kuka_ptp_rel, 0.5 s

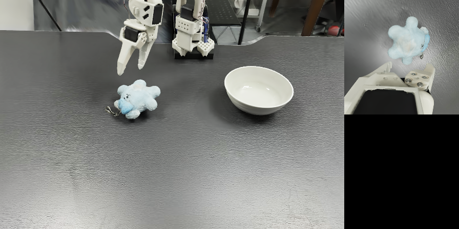R joints 38 -9 20 66 6, 170 -134 79, 18 -15 -97, 80 -56 23, 54. Camera 674 -71 416, -73 2 -68, 1 100 2

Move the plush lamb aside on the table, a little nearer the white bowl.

PTP_REL {A1 2.47, A2 11.09, A3 -13.70, A4 6.44, A5 0.54}
GRIP(44.0)
